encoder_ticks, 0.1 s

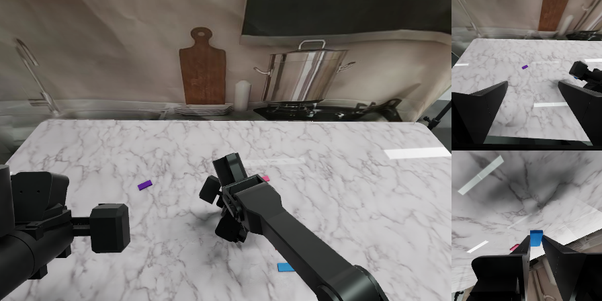R joints 24 120 92 -31 10 -133, 486 -35 71, 53 5 -84, 35 89 27, 17. L joints -1 70 74 -45 -1 -1, 352 222 273, 75 1 -66, 2 -100 1, 85. Camera 165 -6 621, 68 -1 -73, -1 -100 0
2326,3415,3098,1691,2166,538,17,2042,2848,2889,1537,2039,2035,85

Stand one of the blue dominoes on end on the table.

2338,3400,3097,1702,2172,657,14,2042,2848,2889,1537,2039,2035,85
